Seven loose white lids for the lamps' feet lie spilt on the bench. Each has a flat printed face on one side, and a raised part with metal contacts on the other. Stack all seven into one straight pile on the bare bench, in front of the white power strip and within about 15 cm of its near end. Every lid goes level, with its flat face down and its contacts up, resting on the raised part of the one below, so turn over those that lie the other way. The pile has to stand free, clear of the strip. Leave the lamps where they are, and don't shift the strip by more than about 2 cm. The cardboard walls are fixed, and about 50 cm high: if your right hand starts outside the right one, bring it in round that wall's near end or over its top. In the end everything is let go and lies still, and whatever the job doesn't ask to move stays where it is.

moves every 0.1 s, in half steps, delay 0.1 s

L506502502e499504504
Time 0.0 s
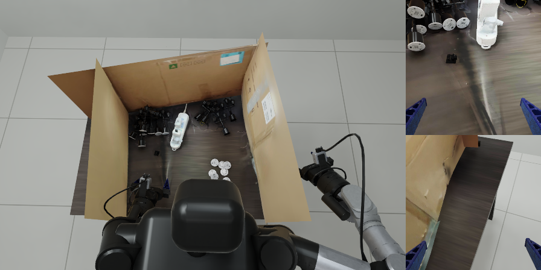C570 R597773322470559575594504535104e613686219 L442800306515555582598499482103e423741187

L521510508497502495500e499516512
L546520514493506488500e499532527
L569524522488508484500e502546540
L590526528486510482500e504556555
L610522531484514481500e504562569
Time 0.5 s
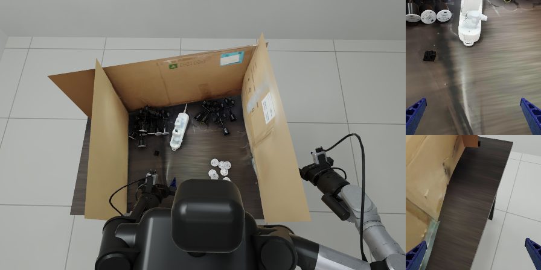C570 R597773322470559575594504535104e613686219 L452805309523559577597489479103e423748193

L625522527480518482500e507564583
L636514524479522484500e510564594
L640508516480526489500e516558605
L639500508481528495500e520550613
L629494497481530503500e524540620
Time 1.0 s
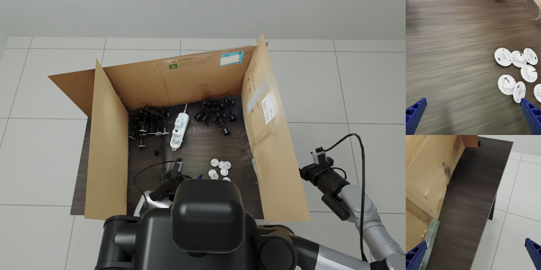C570 R597773322470559575594504535104e613686219 L485810313544569558590472466103e426763216

L614488491483532510500e529530624
L595486486485530517500e532518622
L574484484488528522500e535506617
L555482488493526527500e537496609
L536482491499520529500e536488598
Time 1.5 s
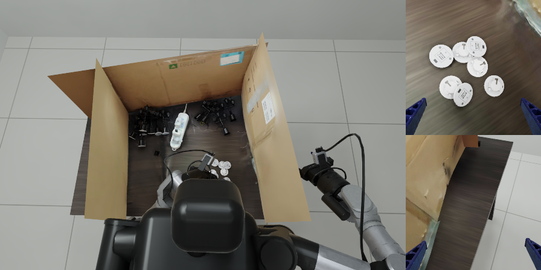C570 R597773322470559575594504535104e613686219 L509808310545583534582477448103e433768246

L520482495503516530500e532482583
L506482500503512528500e531480570
L503482505505508522500e526482557
L499486504504506518500e518484540
L499492502503504511500e512490524
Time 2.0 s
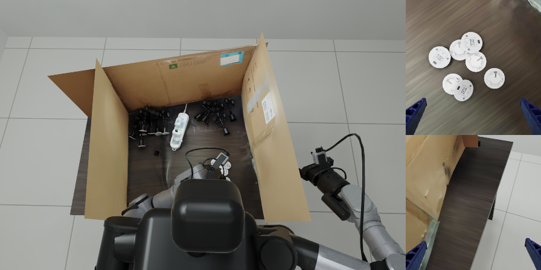C570 R597773322470559575594504535104e613686219 L512804309527591531579497439103e441765265

L502496501e504496507
hold
hold
hold
hold
L498512514497508503460
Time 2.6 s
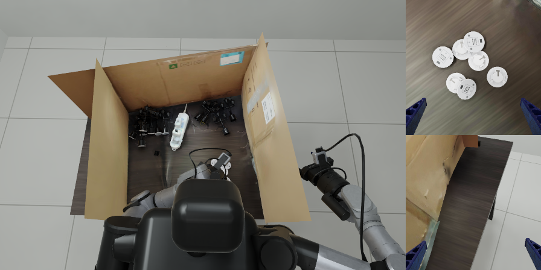C570 R597773322470559575594504535104e613686219 L512803309525591532579500438103e442763268

L494526530494516507460
L486546562491528512460e479462573
L480564582487540517472e483444597
L473564594489538520485
L478560583487536517495
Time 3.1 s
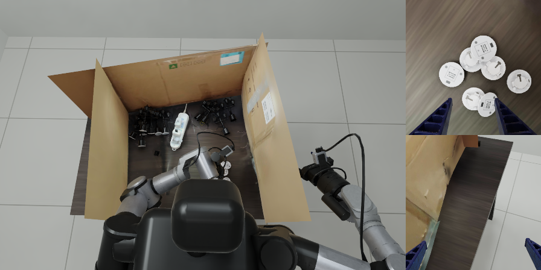C570 R597773322470559575594504535104e613686219 L510814321523596517559501419046e440756281

L485548550491518510500
L492536521497504505500e505476526
L499520502e495484517
L492506508
hold
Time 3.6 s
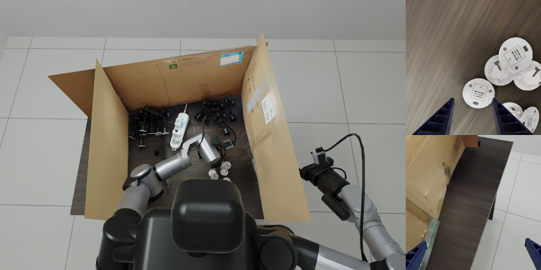C570 R597773322470559575594504535104e613686219 L508823330518598510548500412043e444748289

hold
hold
L499512502
L499526502
L501524496
L503516490e496494507
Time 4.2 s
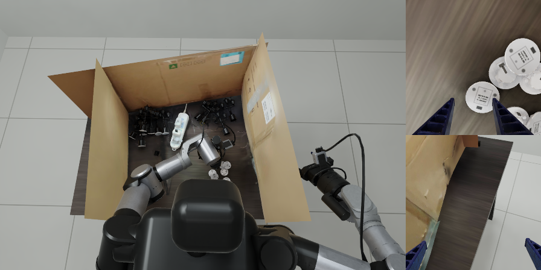C570 R597773322470559575594504535104e613686219 L508826330518598510548500412043e444748289

L503508495e493488513
L495504505
L497502503
hold
hold
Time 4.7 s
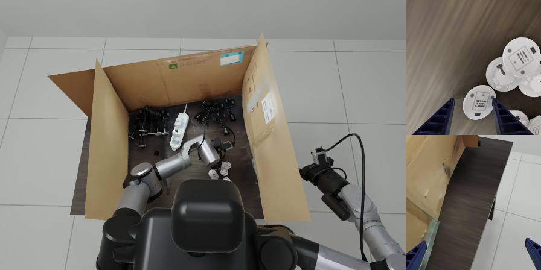C570 R597773322470559575594504535104e613686219 L508827330518598510548500412043e444747291

hold
L500500500500500500460
L500500500500500500460
L500498500500500500473
L498498499500500500482
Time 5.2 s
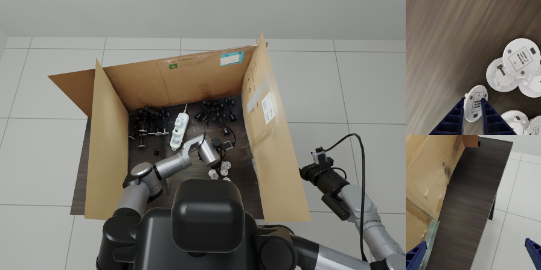C570 R597773322470559575594504535104e613686219 L509827330518598510548500412019e444747291

L498496499500500500482e490486514
L498496499500498500483e490484516
L496492501502500501484
L496490501500500500485
L496472501499500502487
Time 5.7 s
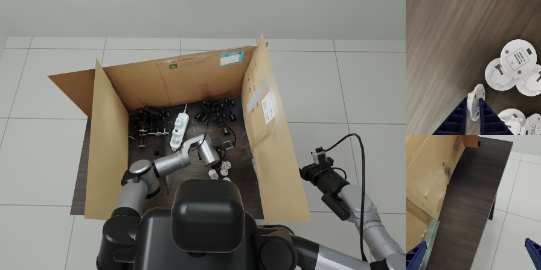C570 R597773322470559575594504535104e613686219 L509826330519598510548500412014e442745293

L498454501499500502488
L458458503505482512492
L413472502510464525492e463486513
L388492499512458532492e464490509
L384502502514458535492
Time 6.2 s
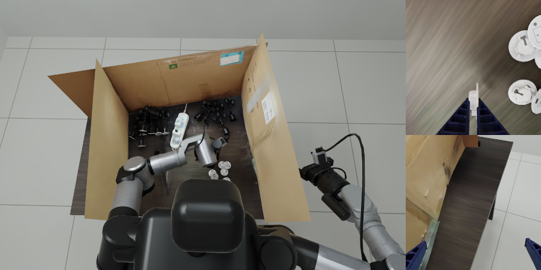C570 R597773322470559575594504535104e613686219 L496818330503599516563511423009e437742295

L378508499513456537492
L379508497511454536492
L381508497512454534492
L382508500512454534492e492488508
L418518497508470523492e497484512
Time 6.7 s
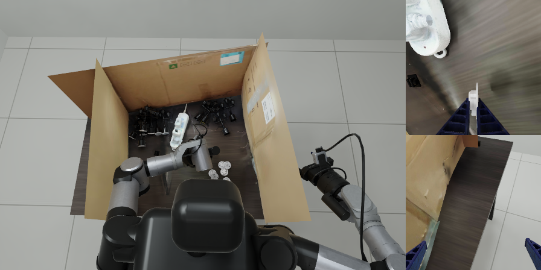C570 R597773322470559575594504535104e613686219 L464819330464591520581541458009e434743295

L451524506507484514492
L479526501500494506492
L494522498
L503512497
L501504496e502490507
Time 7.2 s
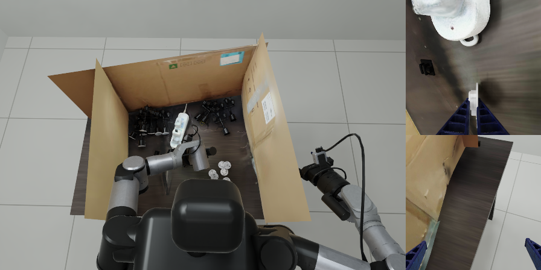C570 R597773322470559575594504535104e613686219 L455824330453587518581550469009e434742296

Le502490509
hold
hold
hold
L502500499500498500532
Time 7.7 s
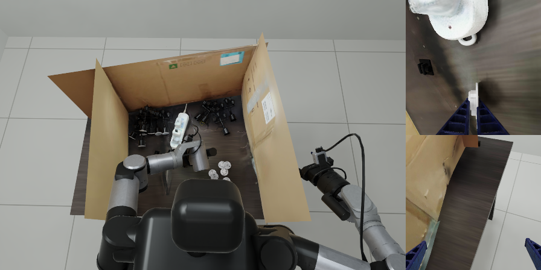C570 R597773322470559575594504535104e613686219 L455825330453586518581550468009e435740296

L504498499500498500532
L509494498500500500524
L511488497500500500506e507480514
L518480494e508472519
L516470500
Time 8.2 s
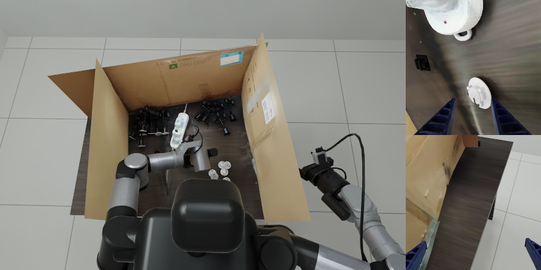C570 R597773322470559575594504535104e613686219 L457823329453587517581550469040e436739298

L511480499
L504494501
hold
hold
L520496495502504494500
L538494487503506488500
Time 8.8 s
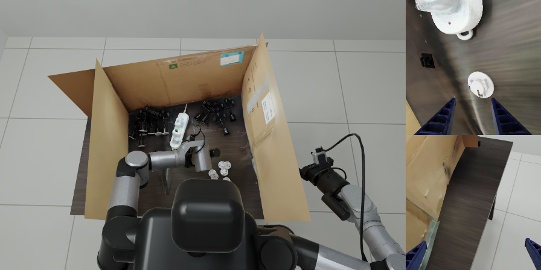C570 R597773322470559575594504535104e613686219 L459820329454587518581550469040e436737299

L575496474508510477500
L600498464510514470500e503492505
L618500454509516465500e511492505
L619498457511518466500
L624500452510518463500
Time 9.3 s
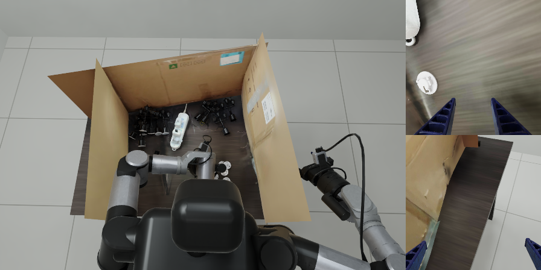C570 R597773322470559575594504535104e613686219 L482820321478593529588532464040e437736299

L623500450509518465500
L621500449509518465500
L621500447510518463500
L607506454508516469500
L596510457507514473500
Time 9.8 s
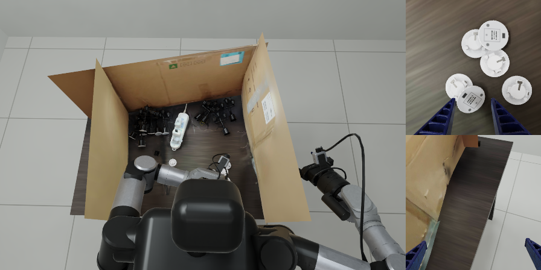C570 R597773322470559575594504535104e613686219 L513820310514591539588507452040e442742295

L554522477504506485500
L515534490
L499522502
L501506498
hold
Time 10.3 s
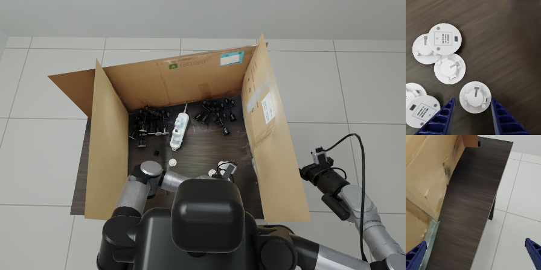C570 R597773322470559575594504535104e613686219 L523825306524589540586500449040e445746292

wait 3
L503508497
L503518495
L501518498
L498512499
L499504502
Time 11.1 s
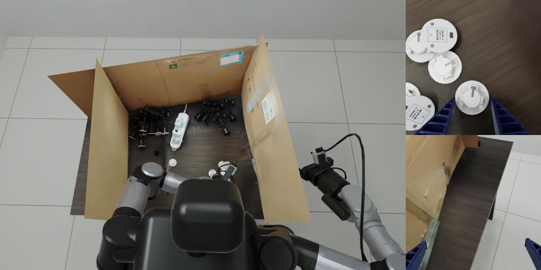C570 R597773322470559575594504535104e613686219 L523827305524588540586500448040e446747291

L500502500
hold
hold
L500500500500500500469
L500500500500500500469
L500500500500500500482
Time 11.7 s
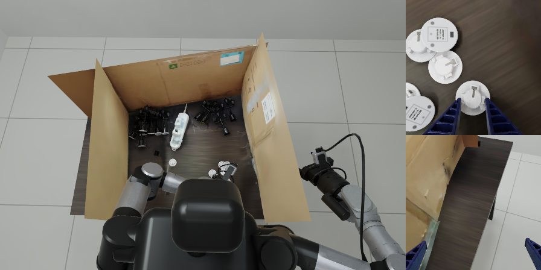C570 R597773322470559575594504535104e613686219 L523828305524588540586500449024e446747291

L500500500500500500490
L500500500500500500490
L500500500500500500490
L500480500
L500460500
L476452514502478501490
L448454524502454501490
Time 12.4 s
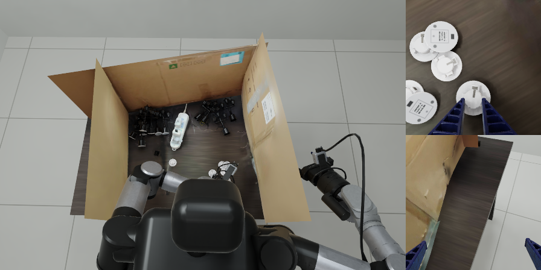C570 R597773322470559575594504535104e613686219 L522823305523589541587500451020e445746291

L430476529501438498490
L420494530501430498490
L411504530499426502490
L413502531499426502490
L415502531500426500490
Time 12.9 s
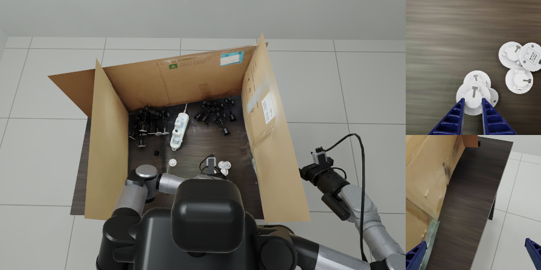C570 R597773322470559575594504535104e613686219 L502819312495588547599500510020e442749289

L415502531498426499490e487498503
L413504533498426499490e487490511
L411500539501426502490
L411500532499426502490
L410502528500424500490
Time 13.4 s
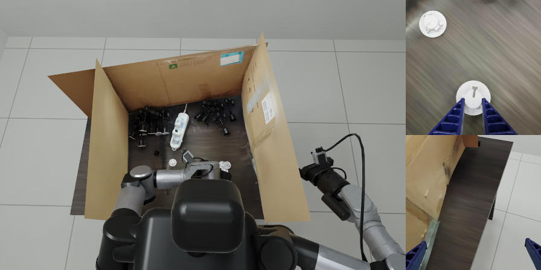C570 R597773322470559575594504535104e613686219 L481819320467588533570500571020e439750289

L411502530500424500490e479474525
L412500537499426502490
L423500533499434502490
L431504525499442502490
L459516514500466500490e490480516
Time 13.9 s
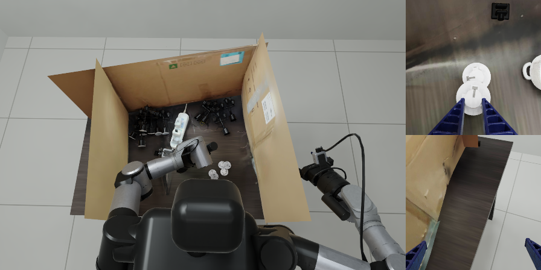C570 R597773322470559575594504535104e613686219 L460821327454588506513500599020e435746292

L481526508500486500490e495480517
L492520506
L495512503
L500504500
Le498492508
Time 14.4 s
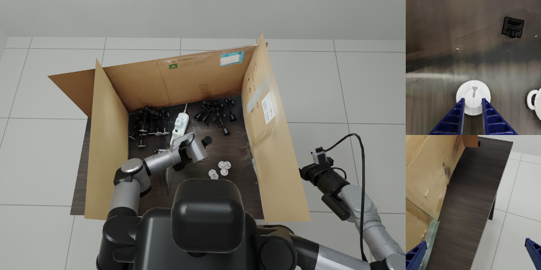C570 R597773322470559575594504535104e613686219 L456825328453588500501500600021e435744294

Le498492508
hold
hold
hold
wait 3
L499500502500500500518
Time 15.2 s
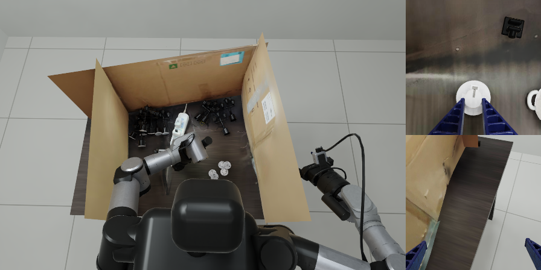C570 R597773322470559575594504535104e613686219 L456825328453588501502500600021e434743295

L500500500500500500518
L500500500500500500512
hold
hold
hold
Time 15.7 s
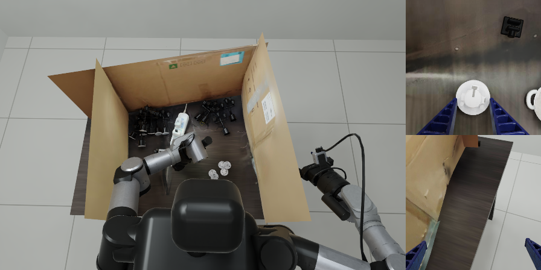C570 R597773322470559575594504535104e613686219 L456825328453588501502500600037e434743295

hold
L504480499500504500500
L509458498500508500500
L542468497500538500500
L573488490500568500500e516478517
L591500483501580498500e524476519
L588498486502582501500
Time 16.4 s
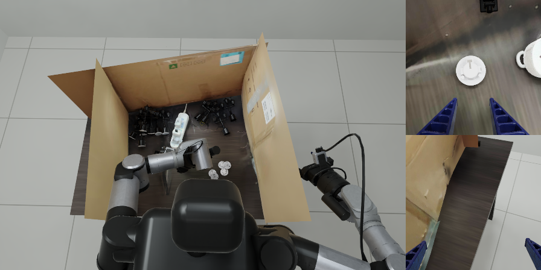C570 R597773322470559575594504535104e613686219 L466820327456589516535501594037e435740297

L591500485502582501500
L594500481501582498500
L591498483500582500500e526476513
L594498481500582500500e527474515
L591498483502582501500
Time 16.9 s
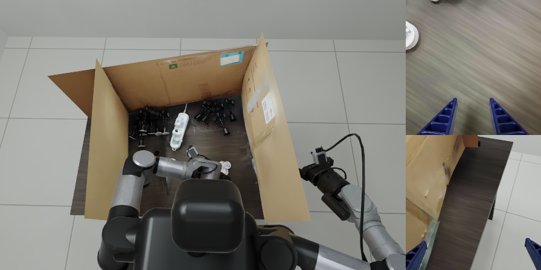C570 R597773322470559575594504535104e613686219 L489820323479589542590500544037e442735300

L589498482501580498500
L592498481500580500500
L591498483502580501500
L585502483501574498500e510490503
L576504485501568498500e506496502
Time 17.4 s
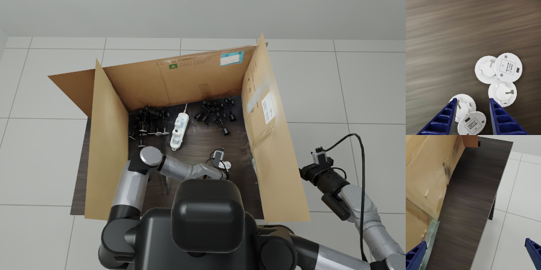C570 R597773322470559575594504535104e613686219 L513820318514589544595500470037e446730302

L541520492500538500500
L513534499500510500500
L502526499
L501508496
hold
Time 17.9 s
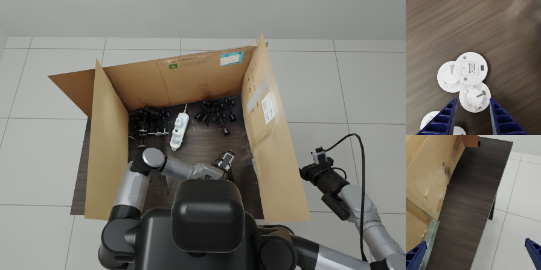C570 R597773322470559575594504535104e613686219 L520825317524589540586500449037e447731301

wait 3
L502510499
L502520499
L500518500
L500512500
L500506500
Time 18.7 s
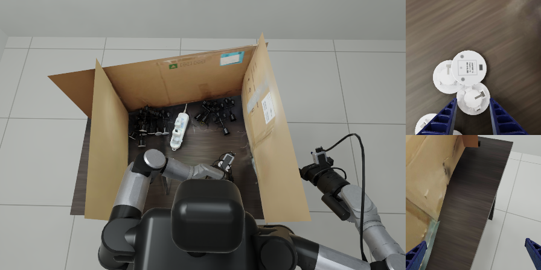C570 R597773322470559575594504535104e613686219 L521827317524588540586500448037e448733300

Le495512495
Le497510495
hold
hold
hold
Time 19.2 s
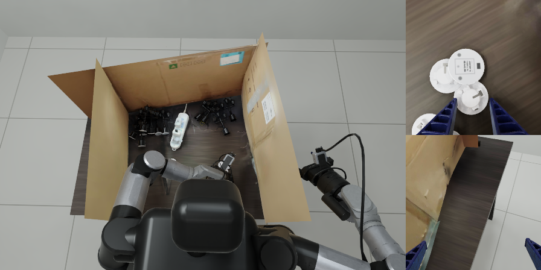C570 R597773322470559575594504535104e613686219 L521828316525588540585500448037e448734300

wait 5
L500500500502500501472
L500500500502500501472
L501500496500500500485
L503502495500500500490
L503502497500502500490
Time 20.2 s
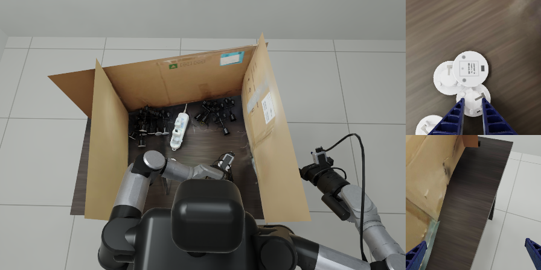C570 R597773322470559575594504535104e613686219 L521828317524588541586500449021e448734300

L503502497500502500490
L498498491
L497494489
L498476491
L499456498
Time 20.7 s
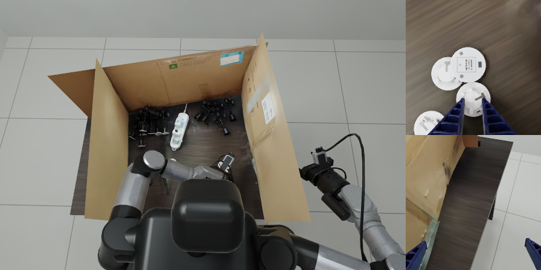C570 R597773322470559575594504535104e613686219 L520827316524588541586500449021e447734300

L476452504500476500490
L452456510498450499490
L435478510498436499490e481528487
L426494514500426500490e483540479
L421504508498424499490
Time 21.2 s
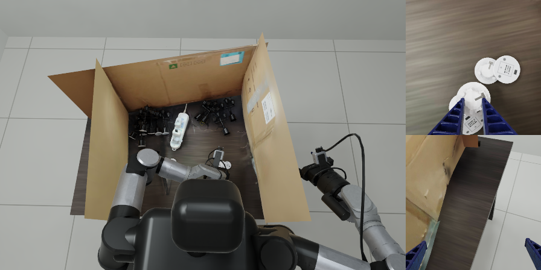C570 R597773322470559575594504535104e613686219 L509817319506588547599501486021e444734300

L427500512501426498490
L424502513500424500490
L422502513498424499490
L422502513498424499490
L420502514498424499490e490492506
